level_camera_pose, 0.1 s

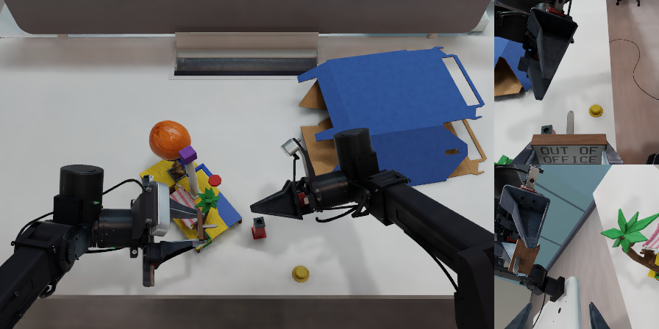R 16 687 349, -97 13 -19, 1 85 53, 40. L -82 659 298, 94 31 13, 10 11 -99, 43. Camera 867, -1 85 53, 100 1 0
R504672337403513481501585553040 L479665325594531513510511401043

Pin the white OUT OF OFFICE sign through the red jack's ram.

R506676336406521475500576564040 L477665324594531515513510401000
